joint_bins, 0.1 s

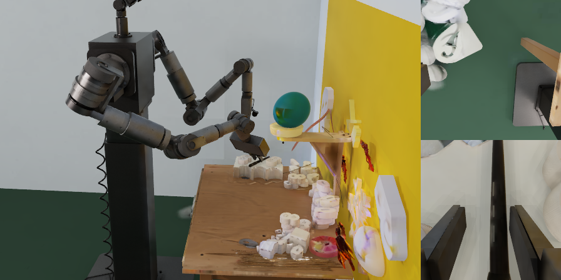R joints 147 -113 -130 -40 34 59 -17, 516 197 73, 33 54 -78, 85 -53 -1, 27. L joints -116 -88 104 -110 -13 134 -20, 456 410 141, 1 -4 -100, -2 -100 4, 80. Camera 522 -1838 896, -10 93 -34, 99 10 0

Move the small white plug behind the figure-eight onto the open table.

128 128 128 128 127 128 128 85 128 128 128 128 128 128 128 255
